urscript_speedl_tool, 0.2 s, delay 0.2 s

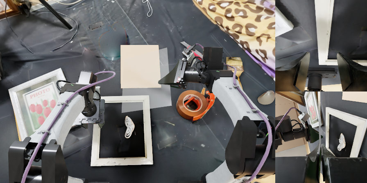R 96 646 330, -86 40 30, 42 91 -1, 2. L -181 756 183, -1 100 -1, 100 1 3, 54. Camera 827, 0 91 40, 100 0 0

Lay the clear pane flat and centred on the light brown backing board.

speedl(in_tool([0.000, 0.000, 0.000, -0.01, 0.01, 0.00]), a=5) # right
rq_move(255) # right
speedl(in_tool([0.000, 0.000, 0.000, 0.00, 0.00, 0.00]), a=5) # left
rq_move(98) # left
